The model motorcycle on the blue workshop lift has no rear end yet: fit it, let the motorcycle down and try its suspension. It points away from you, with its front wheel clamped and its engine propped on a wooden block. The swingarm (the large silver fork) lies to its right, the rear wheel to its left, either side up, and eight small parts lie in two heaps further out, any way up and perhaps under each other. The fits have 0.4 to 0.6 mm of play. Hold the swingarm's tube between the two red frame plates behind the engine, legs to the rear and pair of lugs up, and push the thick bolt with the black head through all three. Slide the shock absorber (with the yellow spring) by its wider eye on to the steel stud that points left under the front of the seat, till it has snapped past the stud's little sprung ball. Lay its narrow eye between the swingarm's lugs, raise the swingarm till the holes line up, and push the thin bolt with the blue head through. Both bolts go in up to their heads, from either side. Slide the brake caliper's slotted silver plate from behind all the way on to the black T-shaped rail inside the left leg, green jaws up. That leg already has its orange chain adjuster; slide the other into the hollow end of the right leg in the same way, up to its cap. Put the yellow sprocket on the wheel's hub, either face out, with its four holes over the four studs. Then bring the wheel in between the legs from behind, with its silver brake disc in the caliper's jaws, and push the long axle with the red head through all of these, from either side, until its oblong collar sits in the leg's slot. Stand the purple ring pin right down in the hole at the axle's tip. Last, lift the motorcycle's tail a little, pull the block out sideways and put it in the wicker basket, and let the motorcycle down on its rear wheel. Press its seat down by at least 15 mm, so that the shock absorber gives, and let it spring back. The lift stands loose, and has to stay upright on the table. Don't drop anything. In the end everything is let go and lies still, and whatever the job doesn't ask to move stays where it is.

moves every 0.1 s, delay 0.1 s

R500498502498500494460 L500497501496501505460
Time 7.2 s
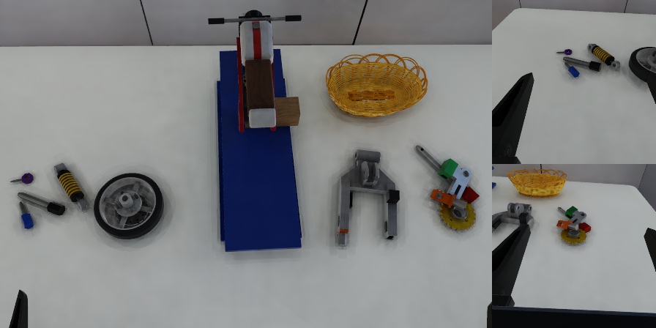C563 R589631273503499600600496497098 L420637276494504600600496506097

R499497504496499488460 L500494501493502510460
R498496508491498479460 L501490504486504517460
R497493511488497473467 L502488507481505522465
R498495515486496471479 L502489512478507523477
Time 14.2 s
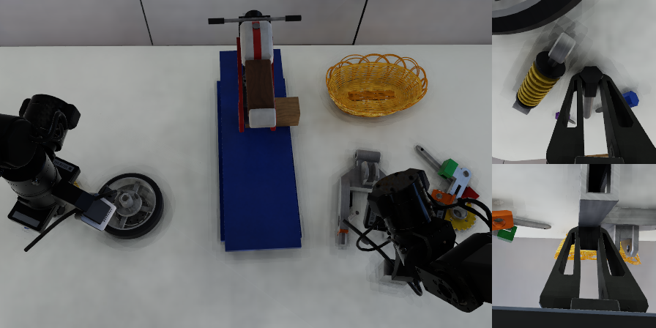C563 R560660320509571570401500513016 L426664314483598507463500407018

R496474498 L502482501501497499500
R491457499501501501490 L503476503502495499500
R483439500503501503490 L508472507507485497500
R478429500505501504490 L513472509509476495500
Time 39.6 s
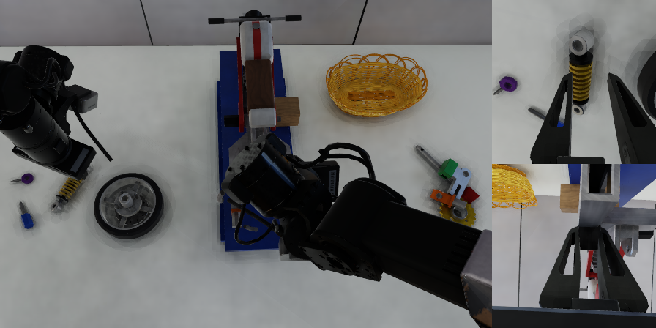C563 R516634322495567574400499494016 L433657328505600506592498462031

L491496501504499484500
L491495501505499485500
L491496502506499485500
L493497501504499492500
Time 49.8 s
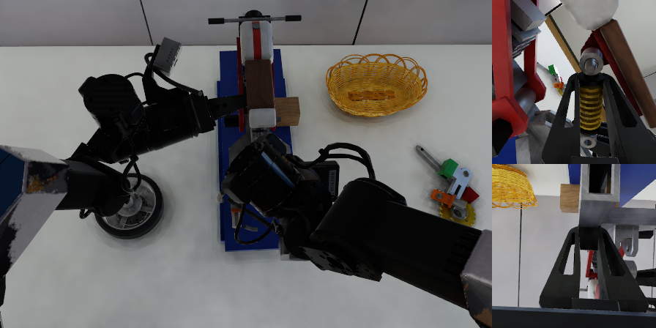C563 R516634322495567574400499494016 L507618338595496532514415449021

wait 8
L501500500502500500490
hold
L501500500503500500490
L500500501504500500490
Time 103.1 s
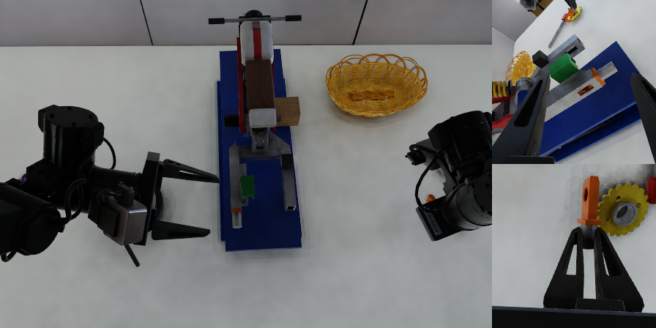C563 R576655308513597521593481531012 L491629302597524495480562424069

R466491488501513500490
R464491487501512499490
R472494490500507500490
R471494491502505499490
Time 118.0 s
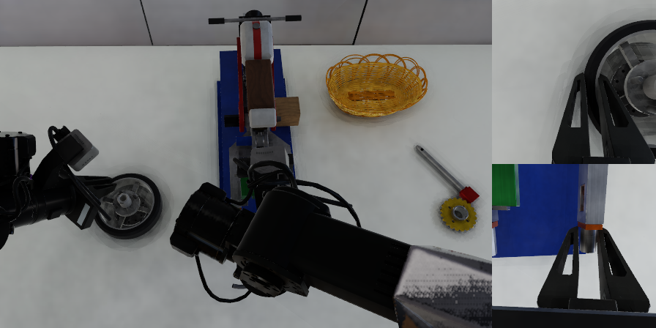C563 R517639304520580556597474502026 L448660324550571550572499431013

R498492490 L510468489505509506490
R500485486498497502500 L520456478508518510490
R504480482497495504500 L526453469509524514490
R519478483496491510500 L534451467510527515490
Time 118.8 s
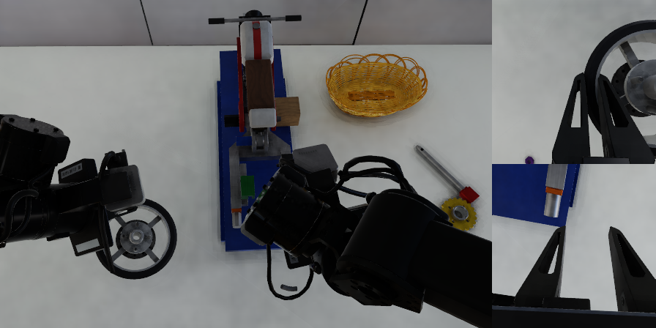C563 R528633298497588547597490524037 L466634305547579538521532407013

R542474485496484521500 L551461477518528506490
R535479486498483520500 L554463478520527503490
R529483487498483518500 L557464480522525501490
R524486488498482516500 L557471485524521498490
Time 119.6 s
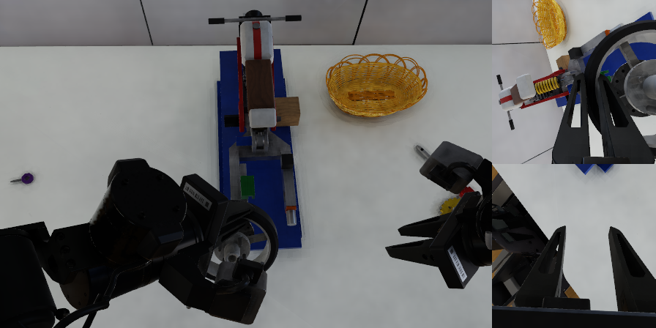C563 R546622289436575516559534573037 L505612293567557547472578444013

R499494495495475513500 L514498501507503497490
R483495498493473511500 L507497501504501498490
R471496501492473510500 L502496500
R454504503492478505500 L501496500
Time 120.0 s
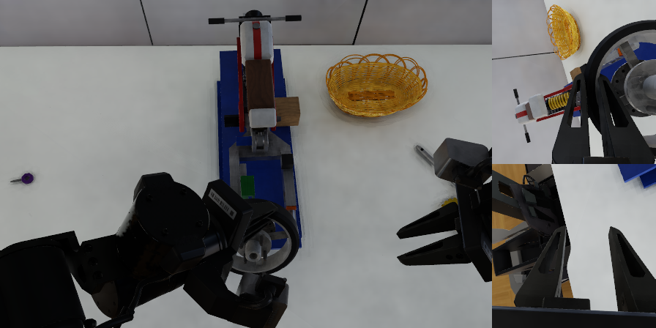C563 R544618286423563489522542588037 L509613294570553549471583452013

R443512504491485500500 L501496501
R445512501496489499500 L500496501
R453511498497491498500 L500496501
R469506496498494499500 L500497501
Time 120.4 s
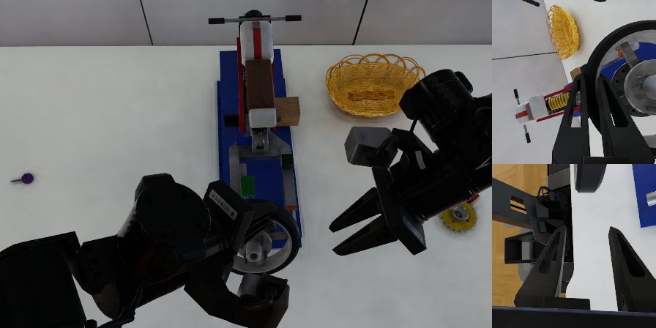C563 R526622289426561471507549587037 L510613294570553549471583452013

R479503496499496500500 L500497500
R490501496 L500497500
R495499496 L500498500
R497498496
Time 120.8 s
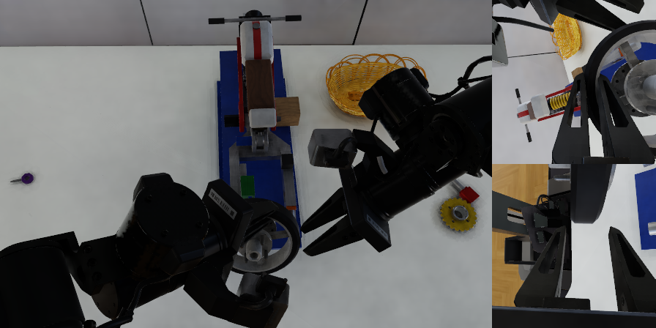C563 R519623289428561469504549587037 L510612294570552549472583452013

R498498495
R498497495
R498497495
R499498496
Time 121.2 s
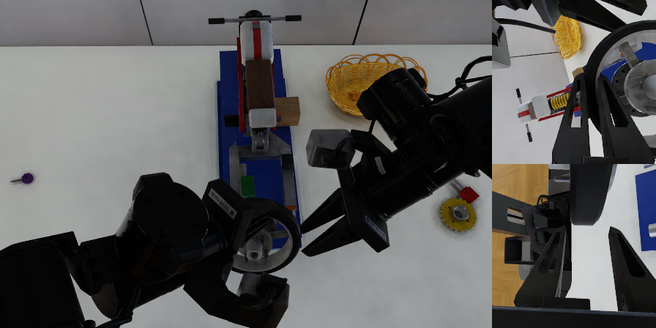C563 R519623289428561468504549587037 L510612294570552549472583452013

R500499498
hold
hold
hold
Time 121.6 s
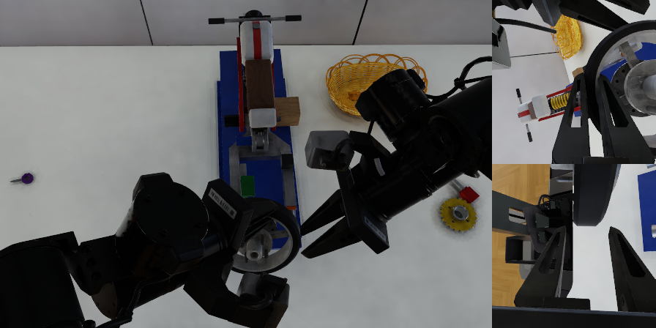C563 R519623289428561468504550587037 L510612294570552549472583452013

hold
R494503497499500501500
R489507494498500502500
R491507494
R493506495
R493505496499500501500
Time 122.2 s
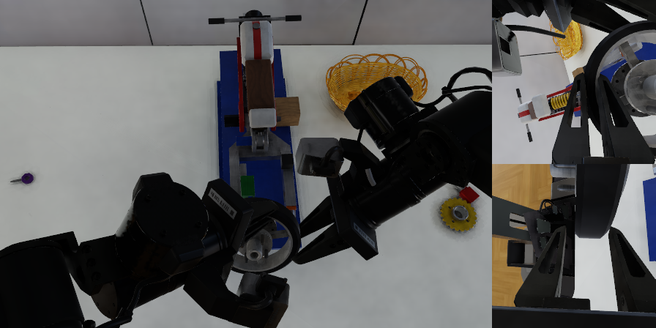C563 R515625287427560467503551586037 L510612294570552549472583452013

R493506495
R495506496
R497503497
R496504498
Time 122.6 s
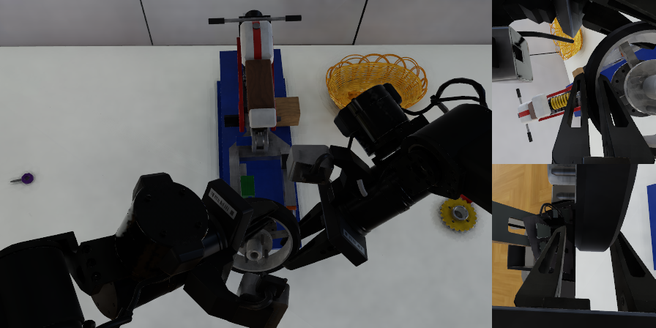C563 R513627286426559466502552586037 L510612294570552549472583452013

R495505498
R496505498
R498503498
R499502499
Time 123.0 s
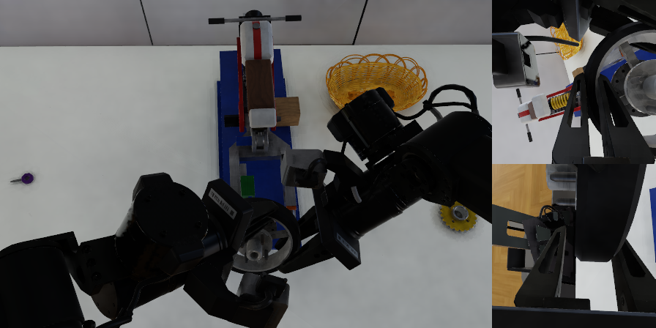C563 R511628285426558466502552585037 L510612294570552549472583452013

hold
hold
R500501500500500500462
R500501500500500500463
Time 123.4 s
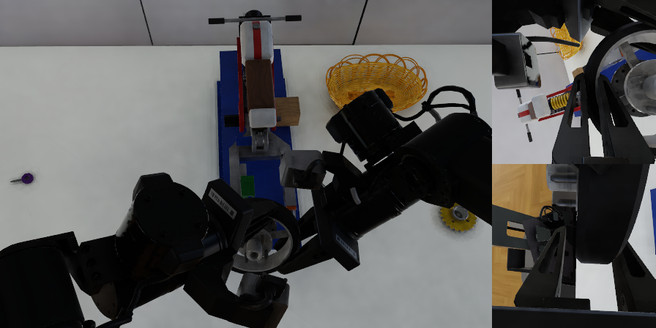C563 R511628285426558466502552586030 L510612294570552549472583452013

R500500500499500500477
R500500500500500500479
R500500500500500500479
R500500500500500500479
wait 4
L500500500500500500516
L500500500500500500516
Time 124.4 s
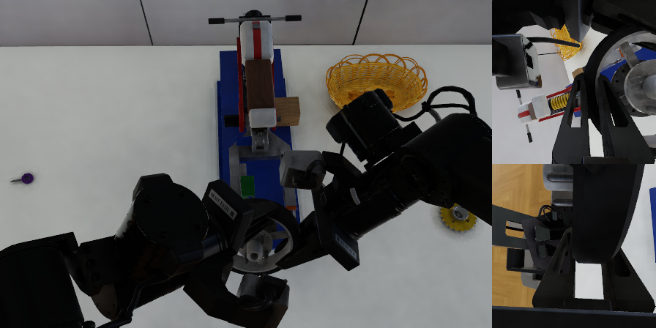C563 R511628285426559466502552586022 L510612294570552549472583453013

L500500500500500500513
hold
hold
hold
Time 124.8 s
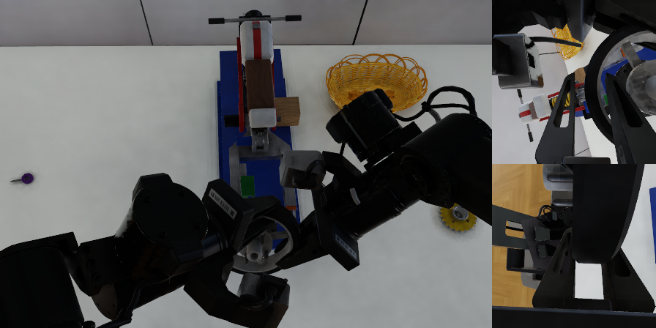C563 R511628285426559466502552586022 L510612294570551550472584453027

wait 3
L497498498
L494495496
L483489491498500499500
L475485488497500498500
L461483495494500493500
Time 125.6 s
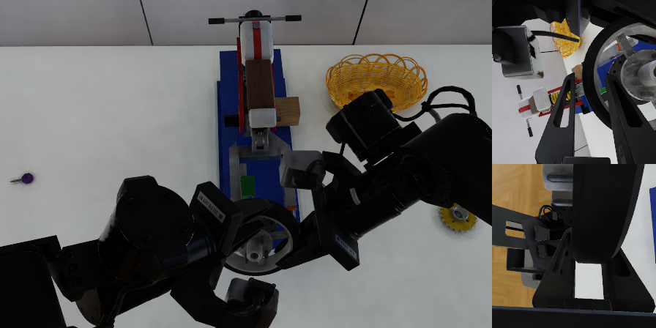C563 R511628285426559466502552586022 L506609291570552549472583452027

L451486503490499490500
L447491509489497491500
L451492509490497492500
L456494509491498492500
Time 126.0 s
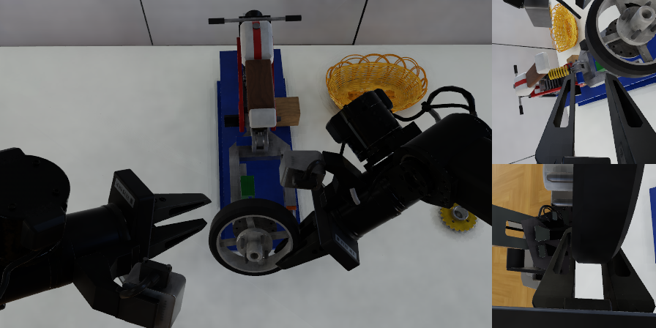C563 R511628285426559466502552586022 L489603291578548541482579442027

L460496509490498493500
L463499508487498493500
L465500508486498493500
L467502508483498493500
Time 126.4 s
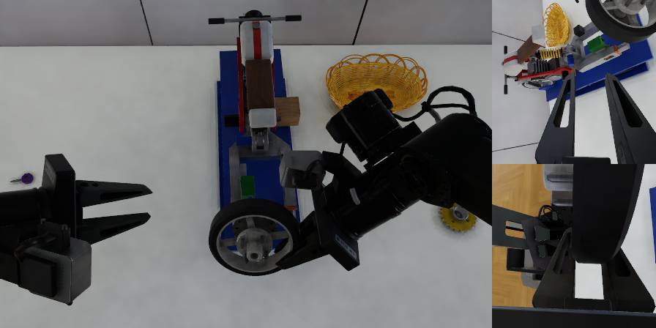C563 R511628285426559466502552586022 L475601292584544532489570430027

L470504508480499493500
L475507508477500495500
L479510507475501497500
L487514505471503500500
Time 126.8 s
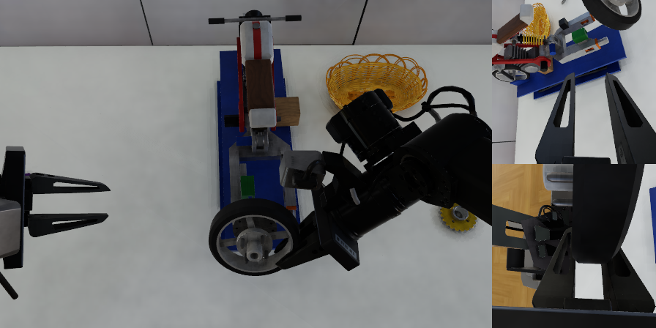C563 R511628285426559466502552586022 L465602292588544518492550414027

L493518503467503503500
L506521500465503507500
L516523497465503511500
L530524493468504513500
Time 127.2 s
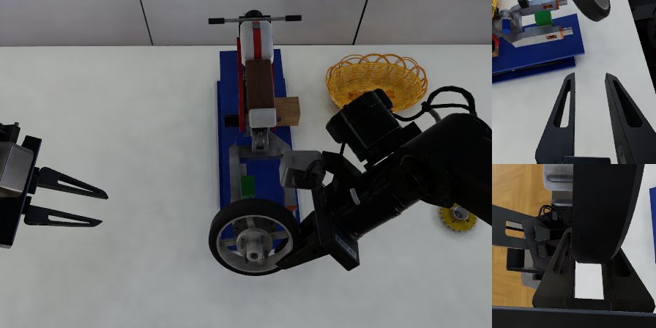C563 R511628285426559466502552586022 L464610293585552494488507401027

L539526491470503514500
L549526489475501514500
L554527488479500513500
L549522488484501510500
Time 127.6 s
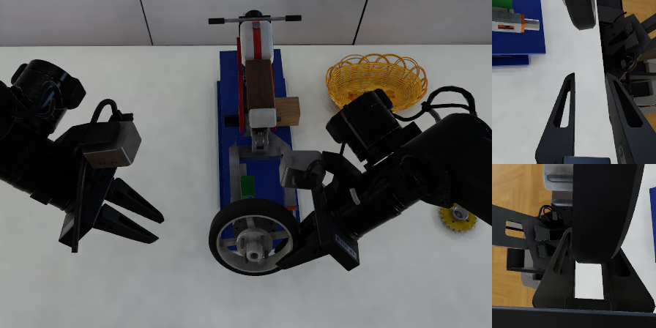C563 R511628285426559466502552586022 L479619290575559471493464407027

L541519489487502509500
L528514494491501507500
L519509496495501504500
L509504498
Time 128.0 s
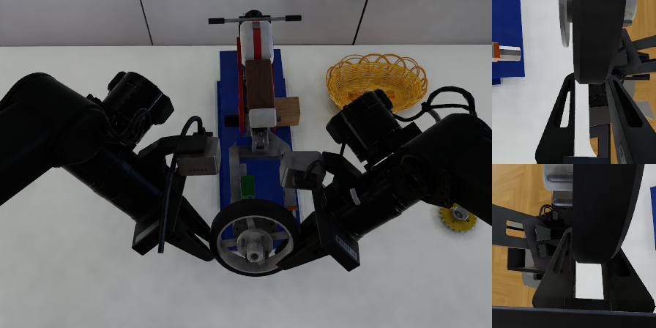C563 R511628285427559466502552585022 L493626287568562461498448414027

L503502499
hold
hold
L505505497500500499510
L509509495499500499510
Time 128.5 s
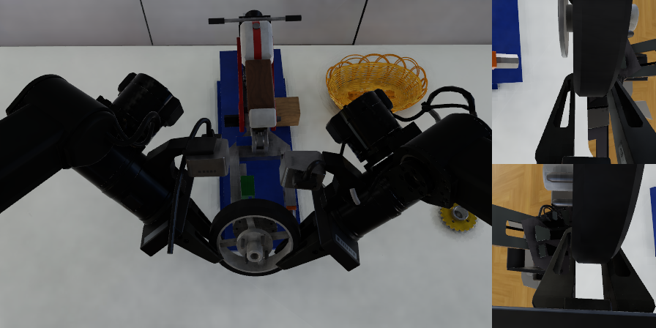C563 R511628285426559466502552585022 L495626287568562461498448415029

L507508493499500500506
L506507494
L506506495
L506506496
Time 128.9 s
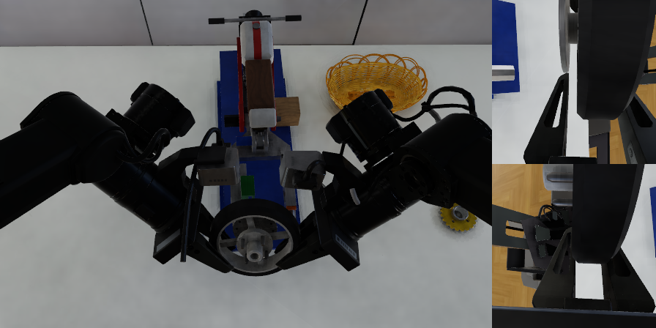C563 R511628285426559466502552585022 L498629285569561461498447415037

L505506496
L503505497
L503505497
L504505497
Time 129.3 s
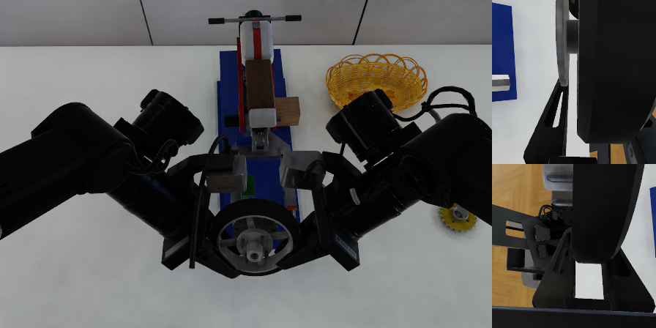C563 R511628285426559466502552586022 L500631284569561460498447415037

L504505496
L501503497
hold
hold
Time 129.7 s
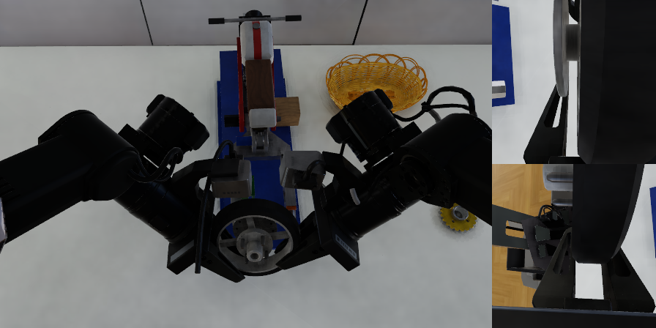C563 R511628285426559466502552586022 L501632283568561460498447415037

hold
L500501500500500500462
L500500500500500500462
L500500500500500500477
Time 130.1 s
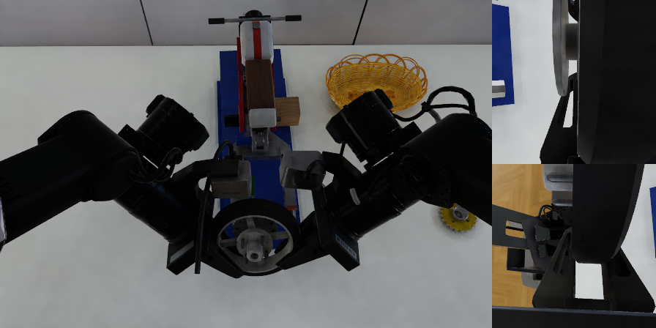C563 R511628285426559466502552586022 L501632283568561460498447415022

L500500500500500500479
L500500500500500500479
L500500500500500500479
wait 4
R500500500500500500540
R500500500500500500540
R500500500500500500540
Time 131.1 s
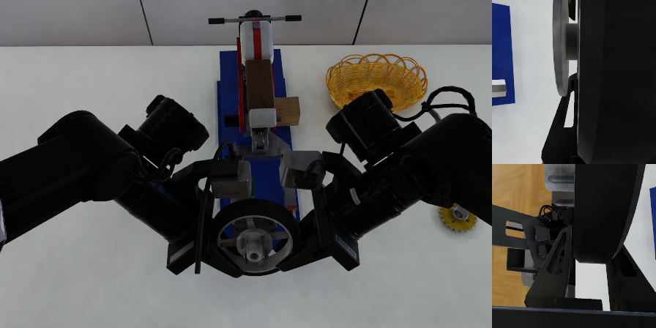C563 R511628285426559466502552586039 L501632283568562461498448415022

R500500500500500500523
R500500500500500500509
hold
hold
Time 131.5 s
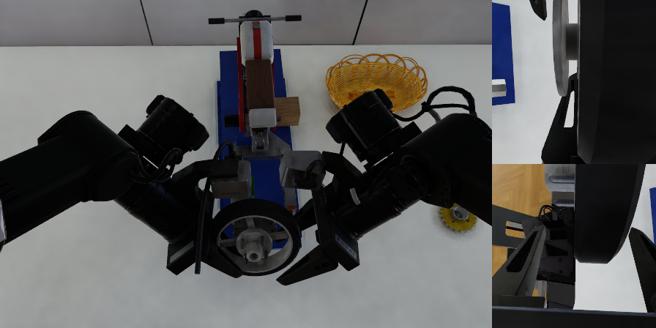C563 R511628285426559466502552586072 L501632283568562461498448415022

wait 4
R504497502
R508494504
R518491509499502499500
R526490514499505497500
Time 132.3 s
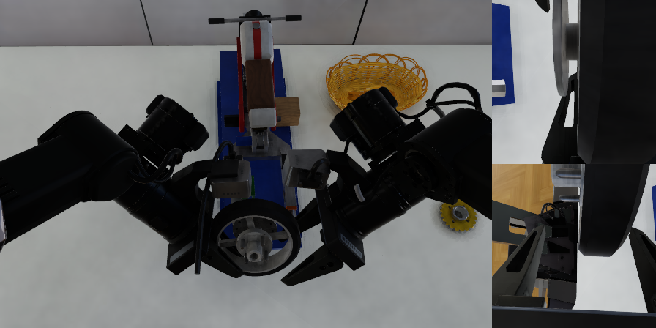C563 R513627285427559466501552586072 L501632283568561460498447415022

R537503519496515488500
R546516521494523481500
R552522519493527478500
R554522518494528478500
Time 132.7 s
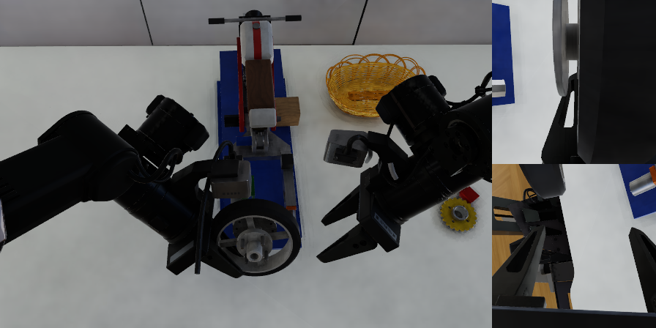C563 R528630292433570477530554579072 L501632283568561460498447415022

R553521518494529479500
R553522519494529480500
R553523519494529480500
R553524519493530480500
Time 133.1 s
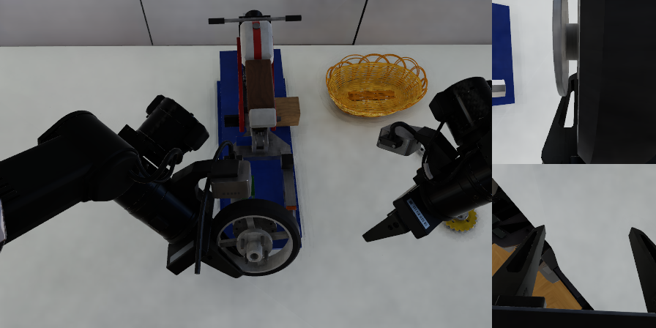C563 R549639300452587493572544553072 L501632283568561460498447415022

R552524518494530481500
R553525518494530481500
R551525517494530482500
R549525517495529483500
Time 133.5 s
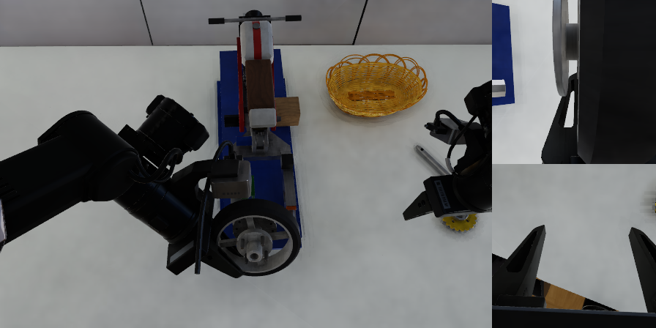C563 R570648307477597502596523514072 L501632283568561460498447415022

R541522514496523486500
R535518511496519488500
R523513506497513492500
R514509504498508495500
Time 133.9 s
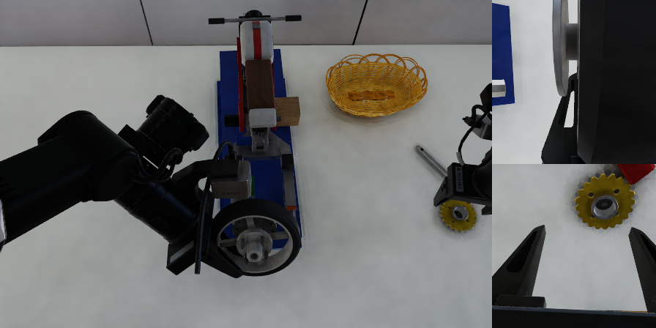C563 R585655312497600502599504483072 L501632283568561460498447415022

R507505502499504498500
R503502501
R502501501
hold
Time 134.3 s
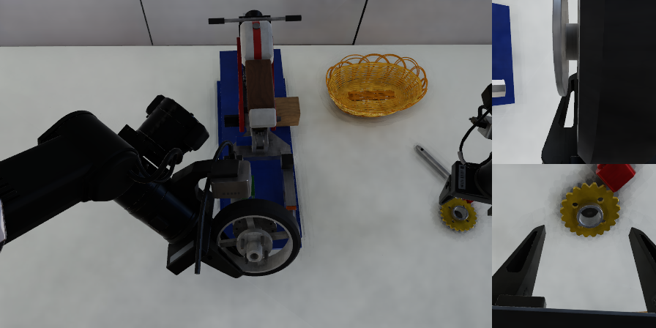C563 R587656313500600501598501478072 L501632283568561460498447415022

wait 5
R501505499500494499500
R501510498499488499500
R500514497499492500500
R500514497
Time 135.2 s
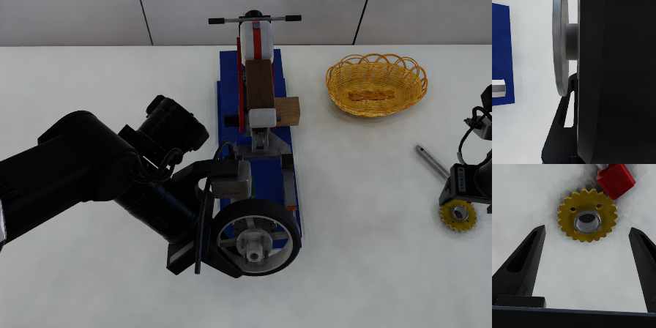C563 R588658314500600502599500486072 L501632283568561460498447415022

R500512497
R500510498
R499508498
R499508498
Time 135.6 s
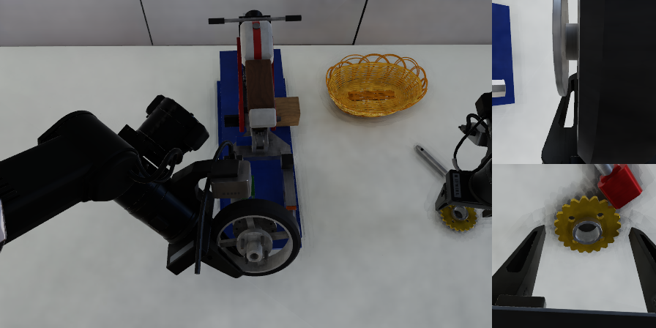C563 R588662313500600502599500487072 L501632283568561460498447415022

R499508498
R500509498
R500506498
R499503497
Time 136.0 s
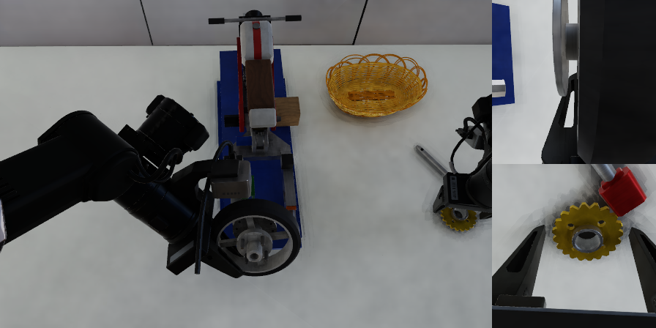C563 R588665313500600502599500487072 L501632283568561460498447415022

R499502498
R499501498
hold
R499501498
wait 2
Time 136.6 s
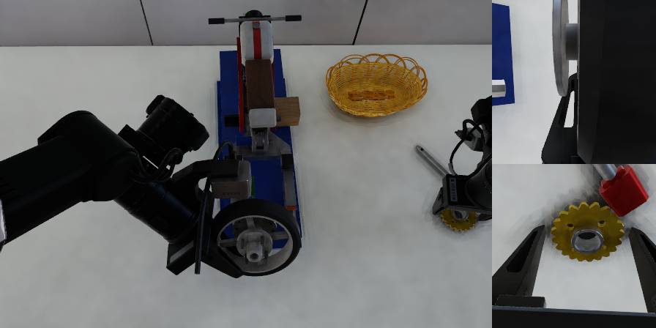C563 R588665313500600501599500487072 L501632283568561460498447415022

hold
R500500500500499500460
R500500500500499500460
R500500500500500500460
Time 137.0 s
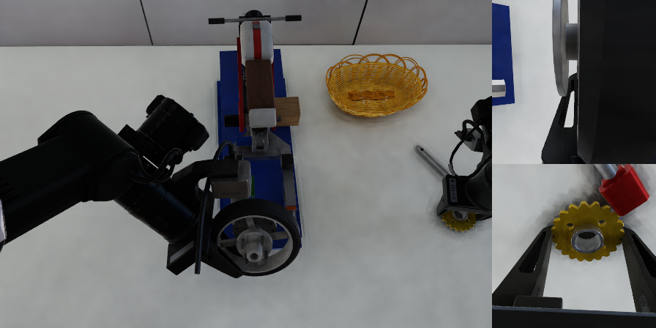C563 R588665313500600501599500488057 L501632283568561460498447415022

R500500500500500500460
R500500500500500500460
R500500500500500500460
hold
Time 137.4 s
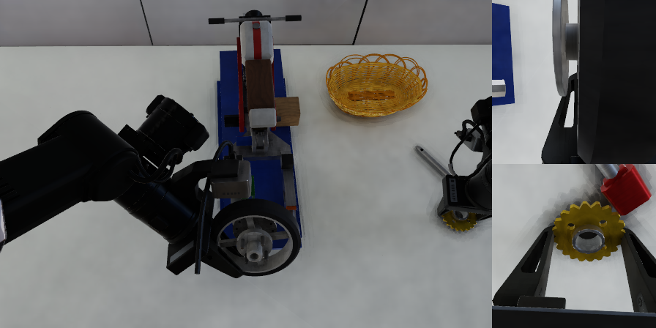C563 R588665313500600501599500488056 L501632283568561460498447415022

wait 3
R501496500 L496498499502496501490
R501491501 L492496497505492503490
R491484497502503504490 L485490494510485505490
R481478496506507508490 L480487492513479506490
R464475489509512516490 L484488490512474506490
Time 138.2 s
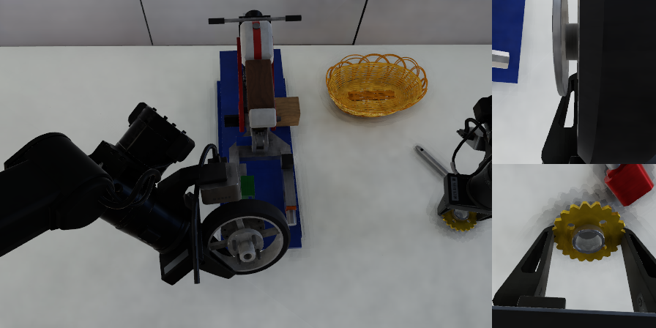C563 R586662312497600502599504484056 L497631283568569477517454413022

R451474483511515522490 L491493490508472505490
R445472479509514526490 L500499490502473503490
R444470479508512528490 L504504490496473503490
R444471479504510529490 L511507491491474503490
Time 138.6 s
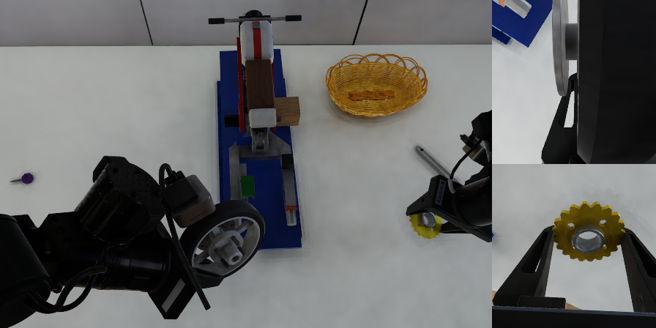C563 R567654306467593514586536464056 L493630280565576510556462427022

R443472477500508529490 L515509493488475503490
R443473477495504529490 L520511495485477504490
R443473476492500529490 L523514495482478505490
R445475477489497527490 L527517496480480506490
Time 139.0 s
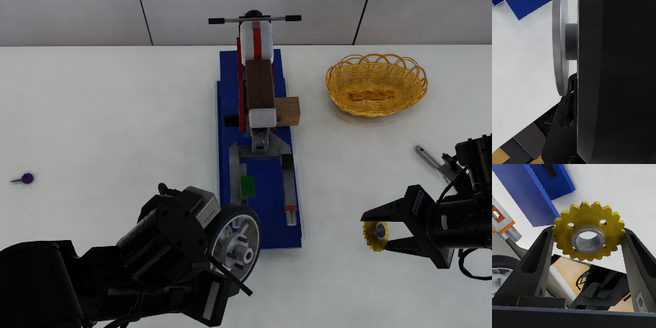C563 R544644298433573516558565451056 L499634278555582517580453462022

R446478477487494525490 L530519497479482507490
R455483481487493519490 L528518499482486507490
R464487484489493514490 L525516500485489506490
R477493489492495509490 L517510501490493503490
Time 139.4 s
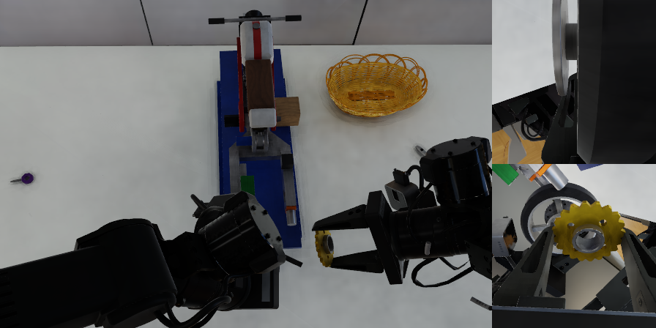C563 R524635291413549501539571441056 L509641277545589505589455497022

R485497493495496506490 L511505501495496502490
R493500496497498502490 L504501501498498501490
R497501499 L502499501
hold
